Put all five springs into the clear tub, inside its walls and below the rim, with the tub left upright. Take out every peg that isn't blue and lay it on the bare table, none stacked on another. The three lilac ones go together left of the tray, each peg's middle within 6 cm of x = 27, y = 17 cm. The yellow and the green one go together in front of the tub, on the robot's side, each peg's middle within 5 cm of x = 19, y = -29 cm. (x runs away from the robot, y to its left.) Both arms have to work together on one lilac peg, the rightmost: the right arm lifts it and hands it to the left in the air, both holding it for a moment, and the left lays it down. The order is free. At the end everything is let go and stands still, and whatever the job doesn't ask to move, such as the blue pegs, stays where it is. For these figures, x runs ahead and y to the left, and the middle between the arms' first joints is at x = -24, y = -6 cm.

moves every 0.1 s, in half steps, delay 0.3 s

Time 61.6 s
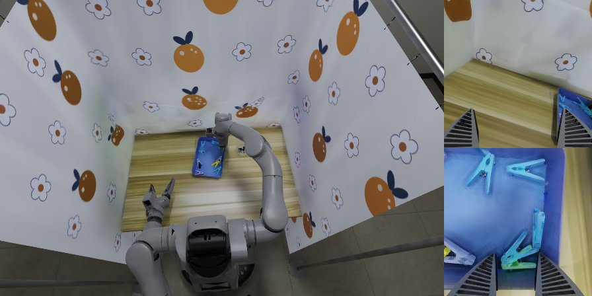C562 R494846437499600508510492599057e539734368 L415811366495540592594470518119e440763206

R497502490
R497502490
R497500490
R497500490
R497502490
R497502490
R497502492
R497502490
R497502490
R497500492
R497500492
R499502494
R500502498
hold
R500504500
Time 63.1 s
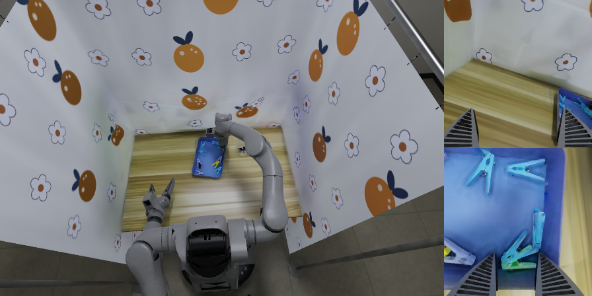C562 R494846437499600508510492599057e540734368 L415811366495540592594470518119e440763206

R502506500
R502506500
R502506498
R502506498
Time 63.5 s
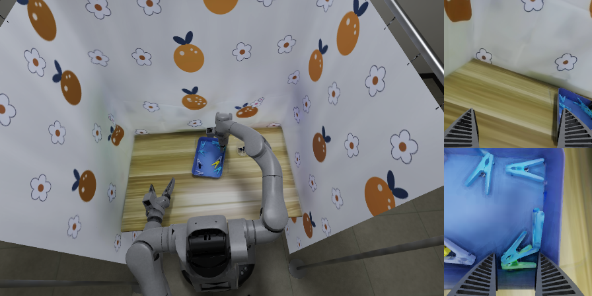C562 R494846437498600507511493599057e539735368 L415811366495540592594470518119e440763206

R502504496
R502504496
R502504496
R502504496
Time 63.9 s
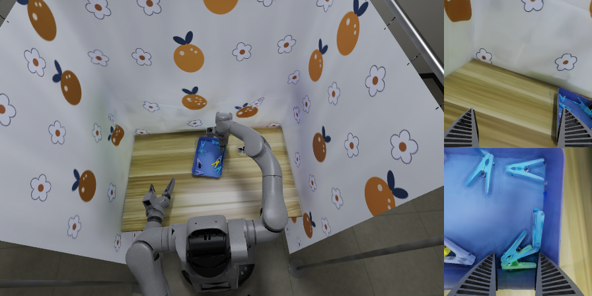C562 R494846438498600507511493599057e539735368 L415811366495540592594470518119e440763206

R502504496
R502504496
R502504496
R502504496
R502504496
R502504496
R502502498
R502498500
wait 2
R500500498498500500483
R500500498498500500483
R498502498500500500492
R500500498500500500494
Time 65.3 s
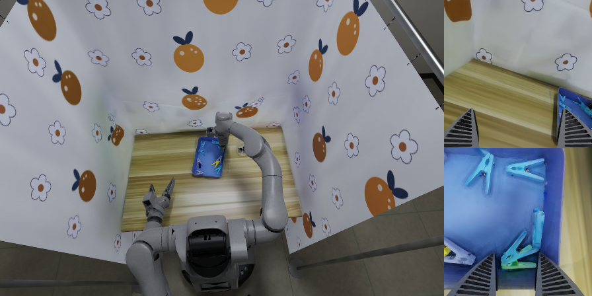C562 R494846438498600507511493599053e539735368 L415811366495540592594470518119e440763206

R500500498500500500494
R500500498500502500493
hold
R500500498498502500504
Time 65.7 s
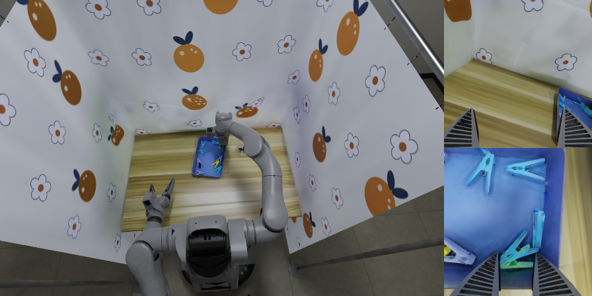C562 R494846438498600507510494599048e539735368 L415811366495540592594470518119e440763206

hold
hold
R498500498500500500490
hold
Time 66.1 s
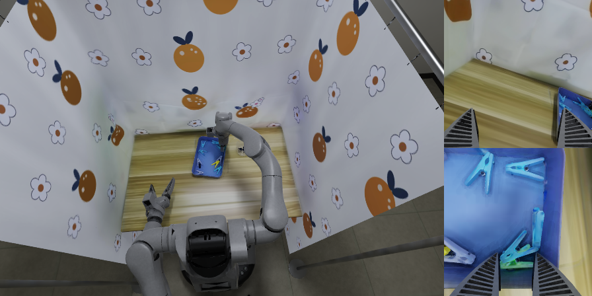C562 R494845438498600507511493599048e539735368 L415811366495540592594470518119e440763206

R498500500500500500504
hold
hold
R498496498
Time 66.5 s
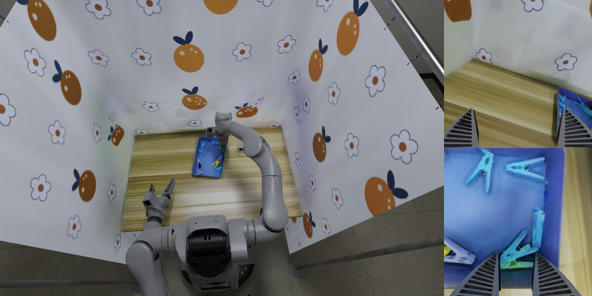C562 R494846438499600507511493599048e538735368 L415811366495540592594470518119e440763206

R500492498
R500484498
R500474502
R500464504
R498458502
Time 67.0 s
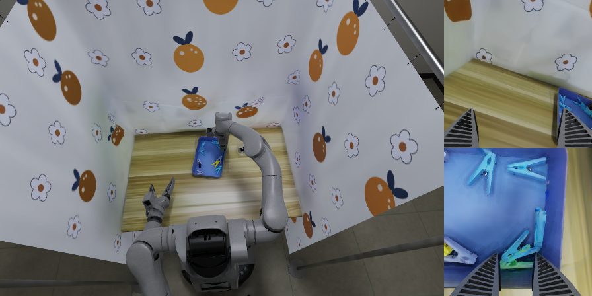C562 R494845437499600506511494599048e539735368 L415811366495540592594470518119e440763206

R498448502
R498442502
R498460504
R498480504
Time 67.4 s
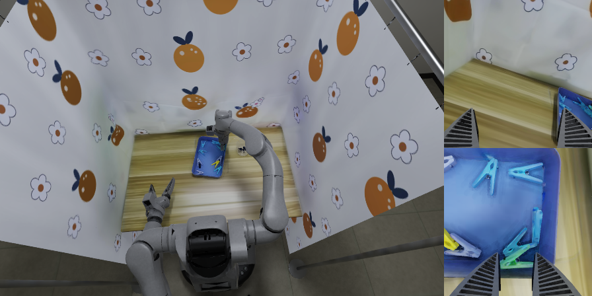C562 R495839437499600506511494599048e540731368 L415811366495540592594470518119e440763206

R498494502
R496494500
R496494502
R496494502
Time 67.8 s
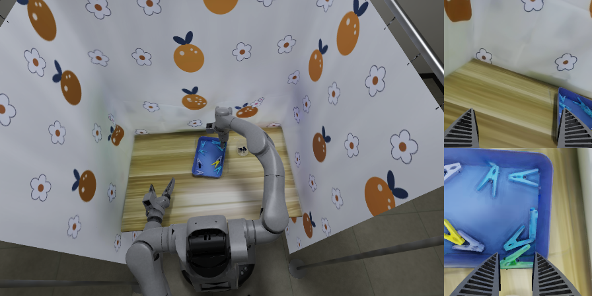C562 R495834437499600507511493599048e541727368 L415811366495540592594470518119e440763206

R498496502
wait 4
R517486485498496500500
R535474469498492498500
R551466464501490494500
R557466463501490494500
